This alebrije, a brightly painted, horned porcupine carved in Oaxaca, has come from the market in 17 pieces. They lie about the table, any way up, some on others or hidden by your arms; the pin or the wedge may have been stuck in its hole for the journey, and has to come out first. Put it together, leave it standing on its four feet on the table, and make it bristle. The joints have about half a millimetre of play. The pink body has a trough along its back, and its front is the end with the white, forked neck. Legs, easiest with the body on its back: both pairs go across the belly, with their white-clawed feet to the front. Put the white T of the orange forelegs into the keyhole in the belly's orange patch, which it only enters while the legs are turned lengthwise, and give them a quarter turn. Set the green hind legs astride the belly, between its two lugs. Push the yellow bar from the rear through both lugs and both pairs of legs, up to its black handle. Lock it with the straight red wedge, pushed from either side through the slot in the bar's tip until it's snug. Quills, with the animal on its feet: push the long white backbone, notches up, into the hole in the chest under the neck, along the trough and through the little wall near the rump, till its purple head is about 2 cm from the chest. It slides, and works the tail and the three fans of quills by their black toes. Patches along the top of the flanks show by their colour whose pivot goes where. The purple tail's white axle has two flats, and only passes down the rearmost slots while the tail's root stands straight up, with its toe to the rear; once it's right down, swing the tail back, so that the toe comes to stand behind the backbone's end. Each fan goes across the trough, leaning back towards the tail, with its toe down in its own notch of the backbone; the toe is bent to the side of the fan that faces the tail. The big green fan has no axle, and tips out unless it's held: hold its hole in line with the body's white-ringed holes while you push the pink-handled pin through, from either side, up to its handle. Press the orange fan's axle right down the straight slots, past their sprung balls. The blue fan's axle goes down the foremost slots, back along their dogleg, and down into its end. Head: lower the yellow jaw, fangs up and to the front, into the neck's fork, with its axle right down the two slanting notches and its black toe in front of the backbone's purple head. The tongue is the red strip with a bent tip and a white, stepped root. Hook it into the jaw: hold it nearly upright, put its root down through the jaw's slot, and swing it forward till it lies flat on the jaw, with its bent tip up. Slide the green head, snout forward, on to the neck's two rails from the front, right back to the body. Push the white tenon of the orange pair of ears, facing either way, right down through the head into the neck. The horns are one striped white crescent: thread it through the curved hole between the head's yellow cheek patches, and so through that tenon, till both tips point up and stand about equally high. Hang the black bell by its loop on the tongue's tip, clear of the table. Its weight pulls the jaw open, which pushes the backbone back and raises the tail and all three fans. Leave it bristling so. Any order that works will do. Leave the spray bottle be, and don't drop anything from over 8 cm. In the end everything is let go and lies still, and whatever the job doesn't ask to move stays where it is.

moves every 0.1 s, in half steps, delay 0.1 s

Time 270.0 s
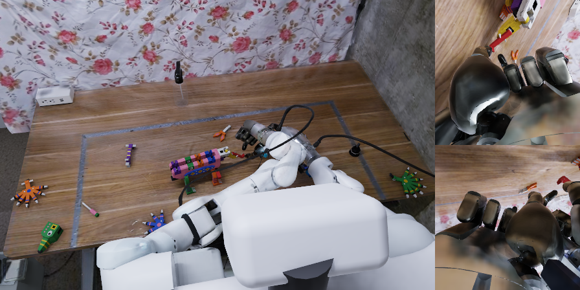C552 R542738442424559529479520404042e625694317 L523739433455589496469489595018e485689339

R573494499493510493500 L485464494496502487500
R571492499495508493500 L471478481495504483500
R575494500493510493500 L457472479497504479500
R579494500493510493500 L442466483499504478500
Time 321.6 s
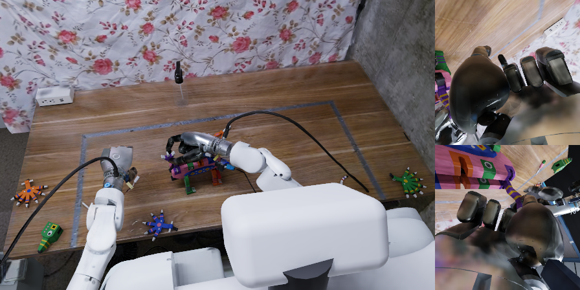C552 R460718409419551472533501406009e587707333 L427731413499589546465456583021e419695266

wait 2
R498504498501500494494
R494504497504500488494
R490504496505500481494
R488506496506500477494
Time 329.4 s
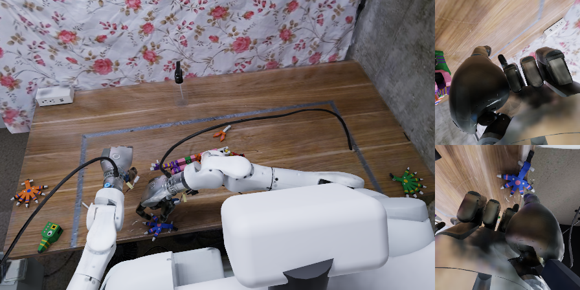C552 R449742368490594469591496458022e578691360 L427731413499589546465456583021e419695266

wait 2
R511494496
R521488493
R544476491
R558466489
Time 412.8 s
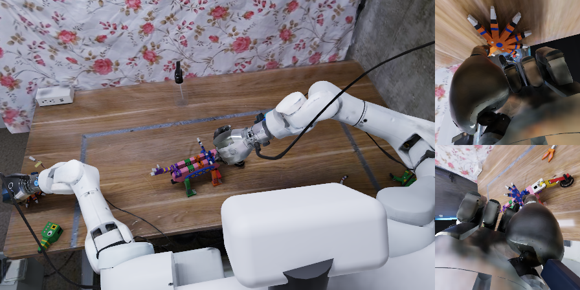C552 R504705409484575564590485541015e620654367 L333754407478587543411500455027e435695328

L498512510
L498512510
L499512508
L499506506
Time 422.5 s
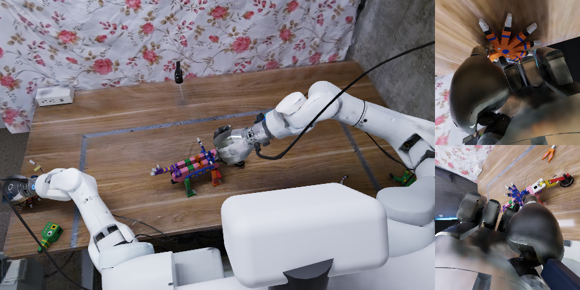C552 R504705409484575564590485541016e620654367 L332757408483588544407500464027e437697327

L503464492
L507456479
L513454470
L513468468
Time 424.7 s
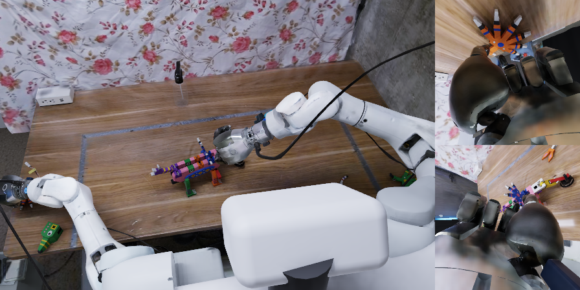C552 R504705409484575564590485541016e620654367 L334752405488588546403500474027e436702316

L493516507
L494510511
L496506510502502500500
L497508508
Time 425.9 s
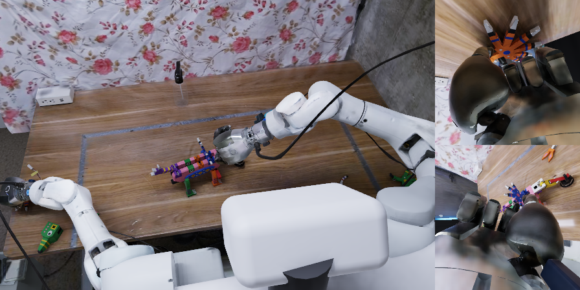C552 R504705409484575564590485541016e620654367 L332758407488588546403500476012e435701319

L498498502500500500491
hold
hold
hold
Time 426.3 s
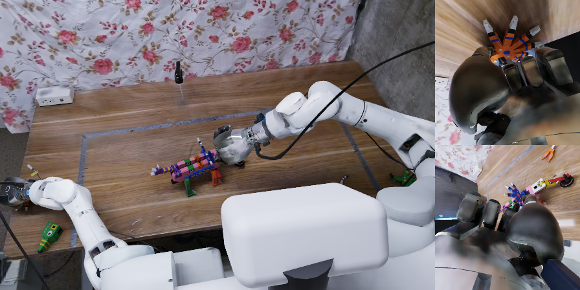C552 R504705409484575564590485541016e620654367 L333758408488588546403500476012e435701319

hold
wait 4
L500500500500500500521
L500500500500500500521
L500500500500500500513
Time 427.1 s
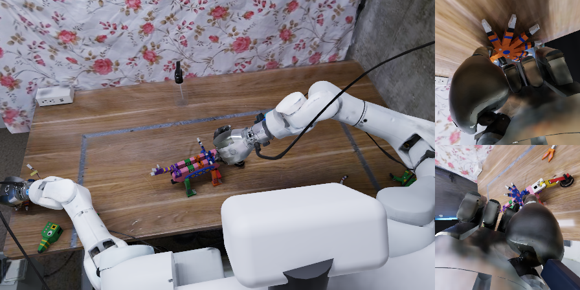C552 R504705409484575564590485541016e620654367 L332758408488588546403500476019e435701319

hold
hold
hold
hold
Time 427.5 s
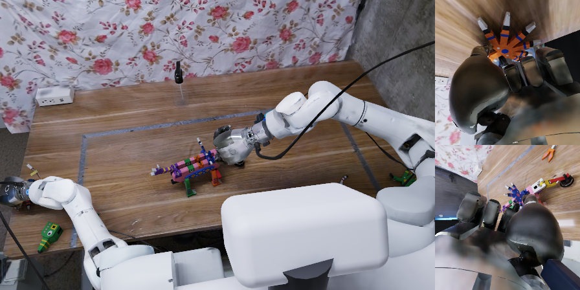C552 R504705409484575564590485541016e620654367 L332758408488588546403500476026e435701319

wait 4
L500494498
L500488498
L501466492
L504454486
L507440469
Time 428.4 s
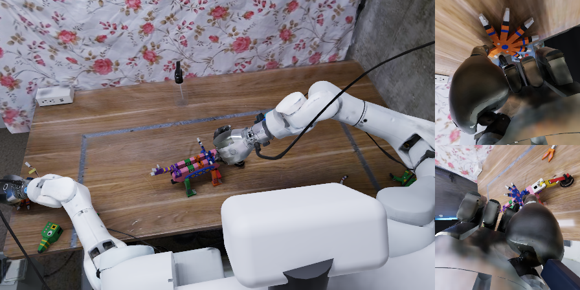C552 R504705409484575564590485541016e620654367 L333753407489588546403501475026e435701317

L511438455
L509454455
L508472465
L507492481
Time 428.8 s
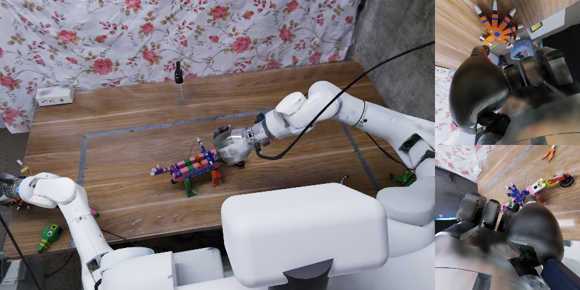C552 R504705409484575564590485541016e620654367 L334742400488588546403500475026e435704310

L502498490
L503502496
hold
hold
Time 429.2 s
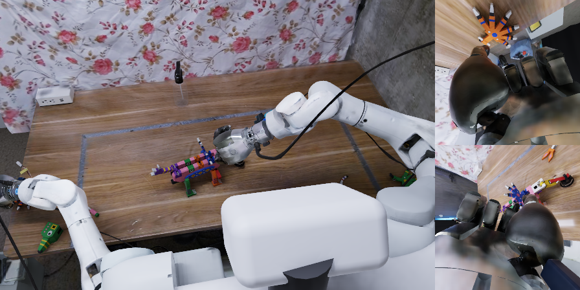C552 R504705409484575564590485541016e620654367 L335742399488588546403500475026e435705308

hold
L497514504500506498500
L494524511500508498500
L488540514500510500500
L487544518500512500500
L489540519500512500500
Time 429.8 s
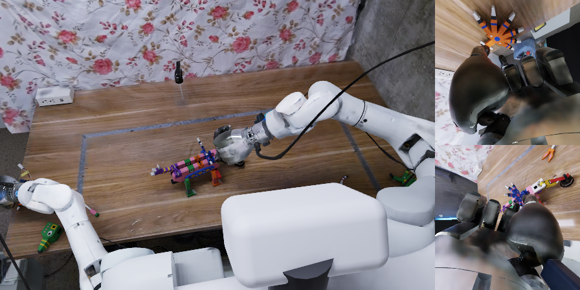C552 R504705409484575564590485541016e620654367 L334747401492588547402500482026e434704308

L490520511
L493516509
L494516513
L498518514
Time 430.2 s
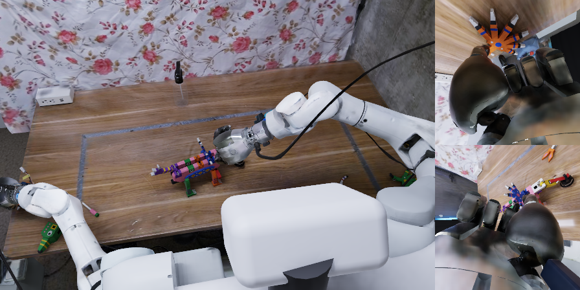C552 R504705409484575564590485541016e620654367 L333753404493588547401500486026e433704309

L498514512502502500500
L500512510
L499512508
L498512510
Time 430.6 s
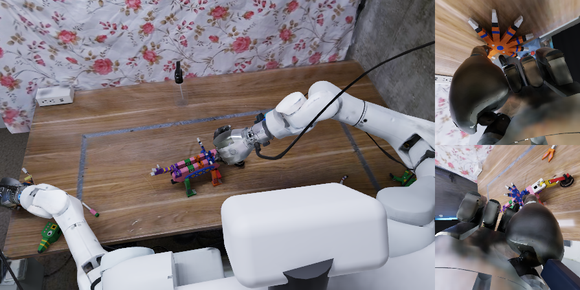C552 R504705409484575564590485541016e620654367 L332755405493588547401499487026e433703311

L500512510
L501508508
L501504506
L501502504500500498471
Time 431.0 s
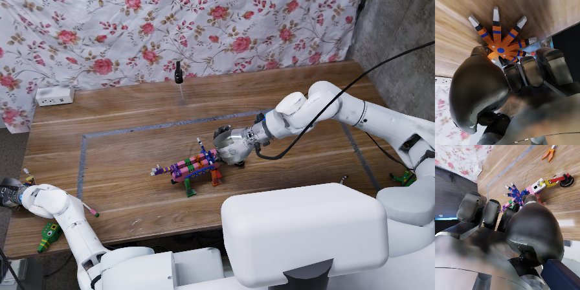C552 R504705409484575564590485541016e620654367 L332757406493588547401499487026e433702312

L501500504500500498471
L500500502500500500491
L500500502500500500491
L500500502500500500491
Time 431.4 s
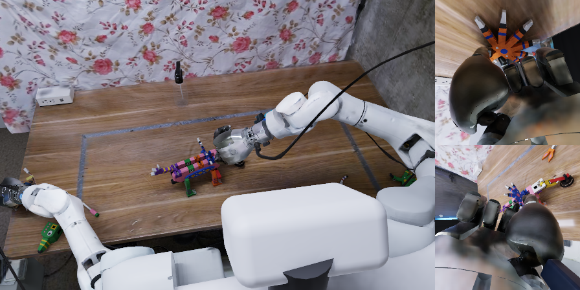C552 R504705409484575564590485541016e621654366 L332758407494588547401500487012e433702312

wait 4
R513492496
R526484492
R544472489
R559466487
R554468488
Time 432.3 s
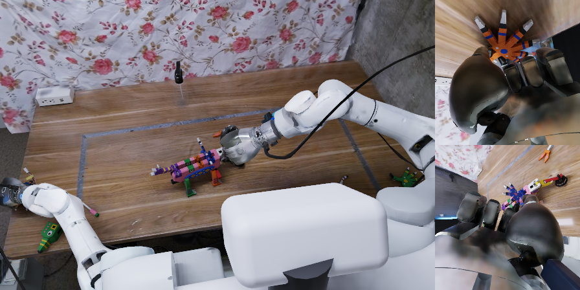C552 R510702406484576563590485541016e626651363 L332758407494588547401500487012e433702313

R554468488
R557464483
R561462485
R561462485
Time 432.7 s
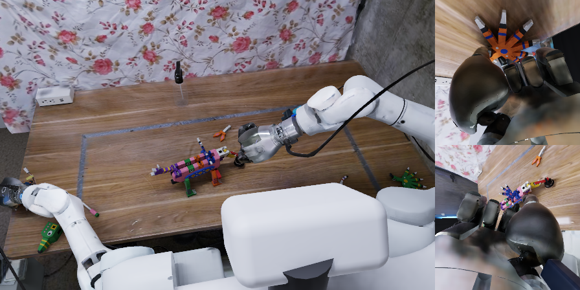C552 R522695403484576563590485541016e635644353 L332758407494588547401500487012e433702313

R563462485
R561464487
R561466487
R563464485
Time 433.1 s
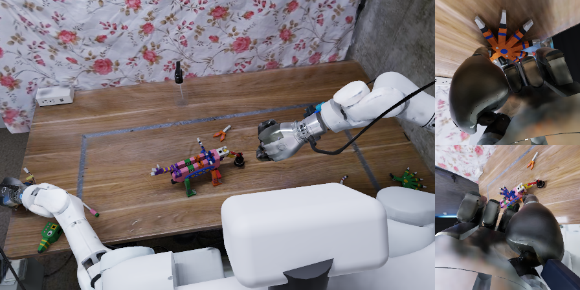C552 R534688399483575563590485541016e642636341 L332758407494588547401500487012e433702313

R567462484
R570460482e507568457
R570458480e505576466
R565460484e504570472
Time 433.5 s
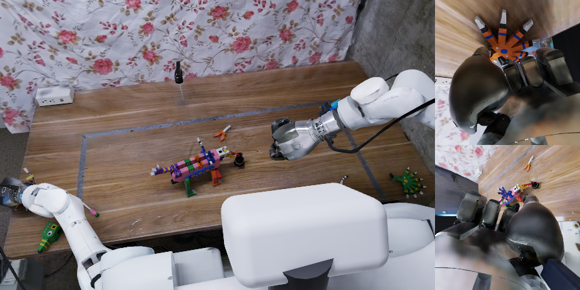C552 R542684397484575564589484542016e644640334 L332758407494588547401500487012e433702313

R554466490e504546474
R533476497
R517488497
R512492498
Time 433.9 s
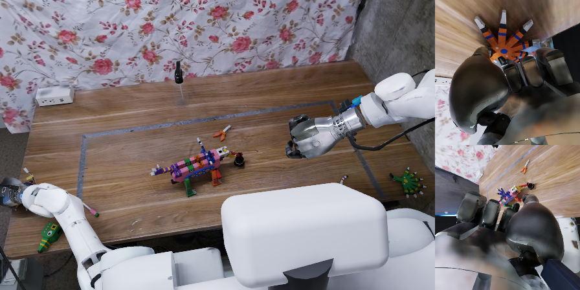C552 R551679395484575564590484541016e644648330 L332758407494588547401500487012e433702313

R513492496e504496486
R513492496e504492484
R514492498
R514492498
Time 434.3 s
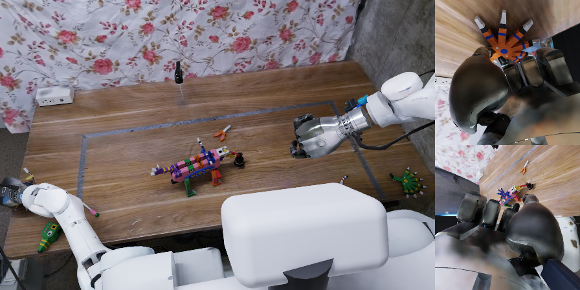C552 R553677394484575564590485541016e645648328 L332758407494588547401500487012e433702313

R510494500
R504498501e504492490
Re504490490
hold
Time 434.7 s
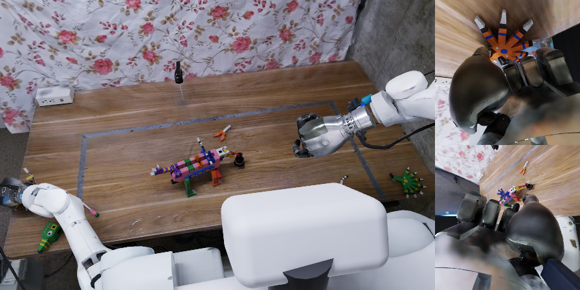C552 R555676394484575564590485541016e645649327 L332758407494588547401500487012e433702313

hold
hold
hold
L500492500
L502484500
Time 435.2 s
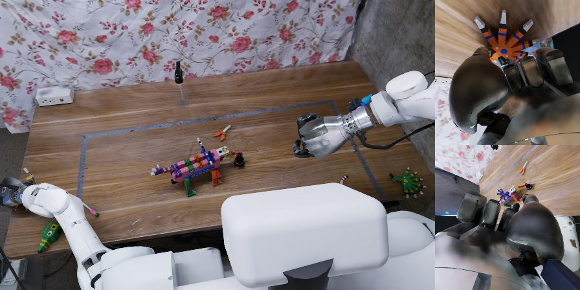C552 R555676394484575564590485541016e645648327 L332758407494588547401500487012e433702313

L513460508502502500491
L524444514504504499491
L548434530506508499491
L565434540506510499491
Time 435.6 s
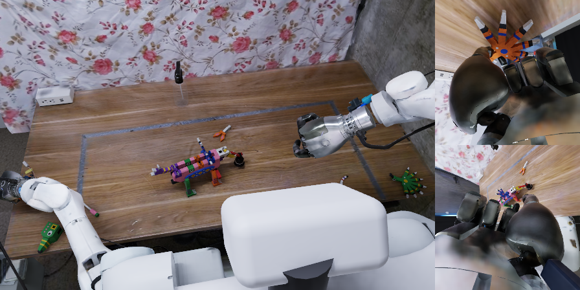C552 R555676394484575564590485541016e645648327 L336749410496587549401501489012e433703312

L570450545506510499491
L563462540506508499491
L559470536505508497491
L537482520502506498491
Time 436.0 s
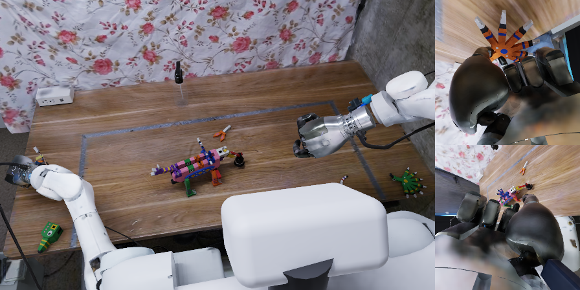C552 R555676394484575564590485541016e645648327 L348739418500585553400502495012e436704311

L537480522504506499491
L547478525504506499491
L561472536505508497491
L541484523502504498491
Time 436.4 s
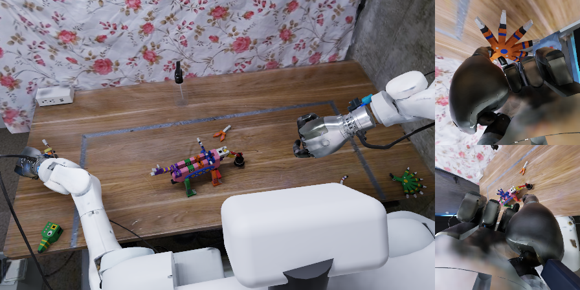C552 R555676394484575564590485541016e645648327 L357734423503584555400504500012e438705312

L539480524504504499491
L548476528505506497491
L563470536507508497491
L541478525504506499491
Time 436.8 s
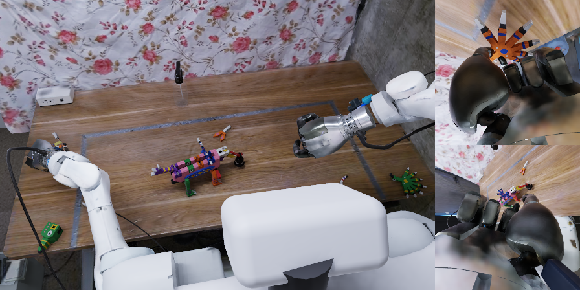C552 R555676394484575564590485541016e645648327 L366731428507582556400505504012e441705313

L541480523502506498491
L551476526504506499491
L565470534507508497491
L543482521505506497491
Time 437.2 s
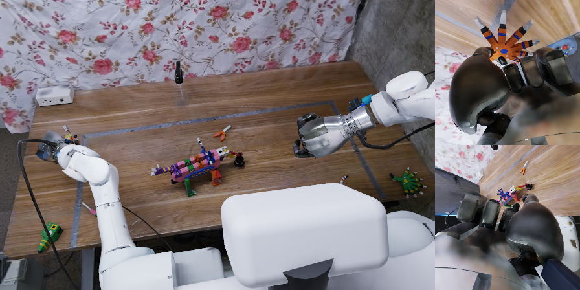C552 R555676394484575564590485541016e645648327 L375726434510581558401506509012e443706314

L542482519502506498491
L553478524502506498491
L568472533505508497491
L545480521505506497491
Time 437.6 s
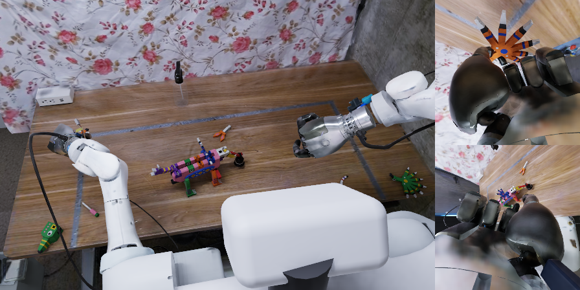C552 R555676394484575564590485541016e645648327 L385723438514580559401507514012e445706316

L544482517505506497491
L553480520503506496491
L571478527503508496491
L546482519504506499491
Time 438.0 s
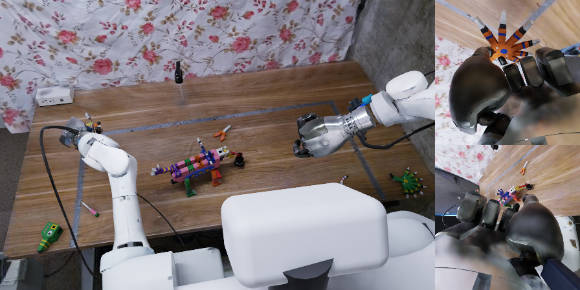C552 R555676394484575564590485541016e645648327 L395719442518578559402508518012e448706317

L546482517504506499491
L556482517502506498491
L574480522503510496491
L548484516503506496491
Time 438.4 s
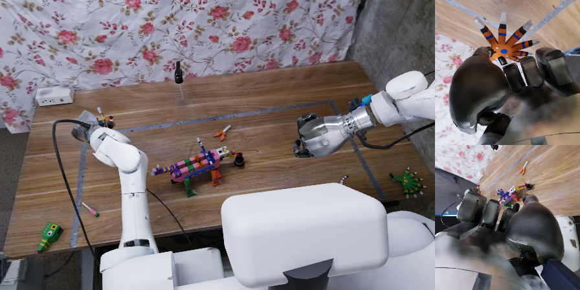C552 R555676394484575564590485541016e645648327 L406716446521577560403509523012e451706319

L545484513503504496491
L556482515503506496491
L576478522505510497491
L547484513502506498491
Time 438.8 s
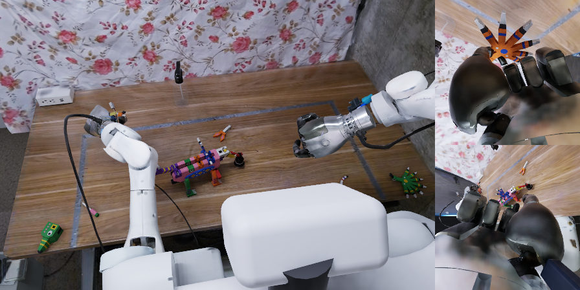C552 R555676394484575564590485541016e645648327 L416713449526576560405510528012e454705320

L547486511502506498491
L557484511502506498491
L576482516503510496491
L551486510503506496491
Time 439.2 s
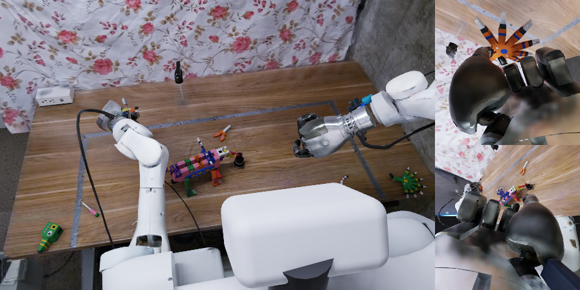C552 R555676394484575564590485541016e645648327 L427711451529575559406511533012e457705322

L547486509502506498491
L557486509502508498491
L577484512503510496491
L550488506500506498491
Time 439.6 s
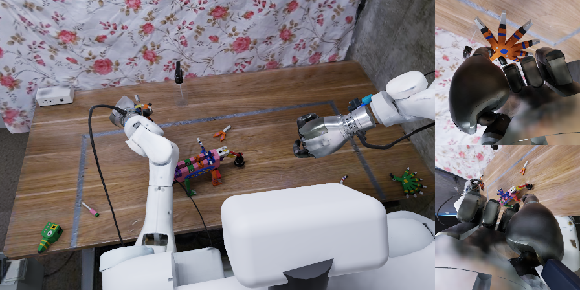C552 R555676394484575564590485541016e645648327 L438709453533574558408511538012e460705323

L550490506500506498491
L558488505502506498491
L578486508503510496491
L550490504503506496491
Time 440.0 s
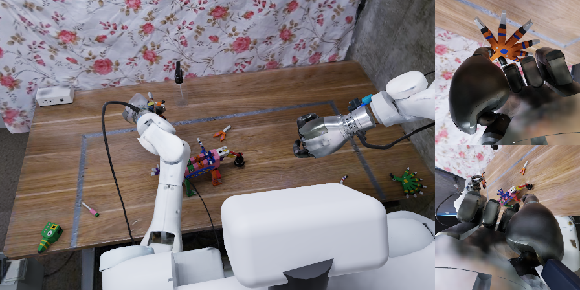C552 R555676394484575564590485541016e645648327 L450707455537574557410512543012e463704324

L548492501500506498491
L561492501500508498491
L579492502500512498491
L550494502500506498491
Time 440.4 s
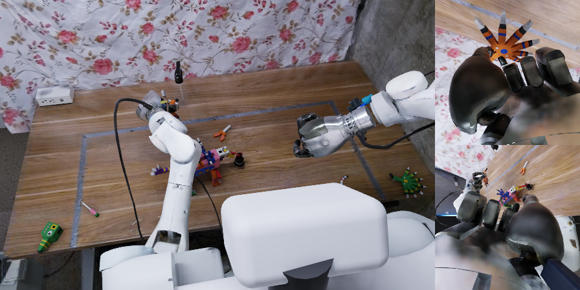C552 R555676394484575564590485541016e645648327 L461706455541573555413513548012e467704324

L549498499500506498491
L561498497500508498491
L578498496500510498491
L549502496500506498491
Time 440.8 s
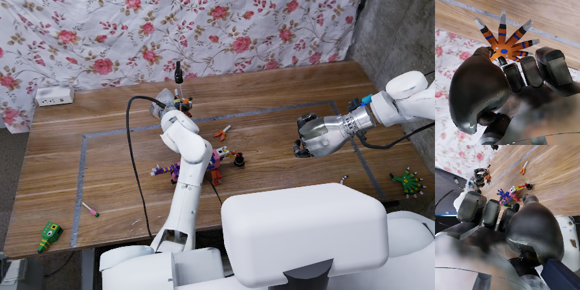C552 R555676394484575564590485541016e645648327 L472704455544572553416513552012e470704324

L550504494498506500491
L560506493498510500491
L580504492498512498491
L550502494500508498491
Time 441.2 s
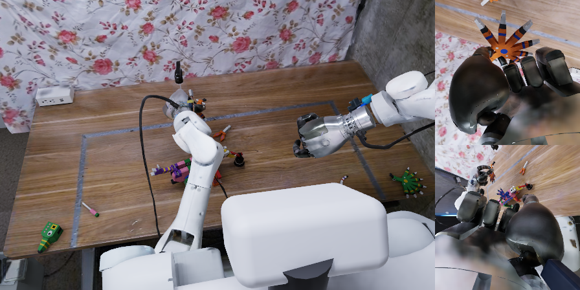C552 R555676394484575564590485541016e645648327 L484705454547573550419513557012e473703324

L550506492500508500491e504500499
L559510487498508500491e504500499
L575510485498512500491
L546504493500506500491
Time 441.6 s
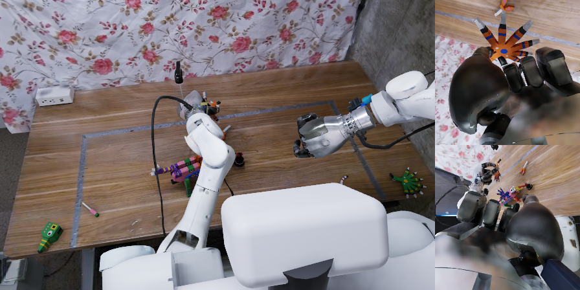C552 R555676394484575564590485541016e645648327 L495706452551573546423514562012e475703323

L546506489500506500491
L561512483498510502491
L576518479496512501491
L547512487498508500491
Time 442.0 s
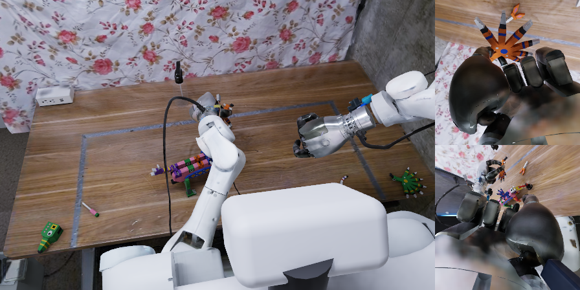C552 R555676394484575564590485541016e645648327 L506707450552573543426513566012e478703322

L545514485498508500491
L556518478498510502491
L573522473498514502491e505502493
L547516483498508502491e498502498
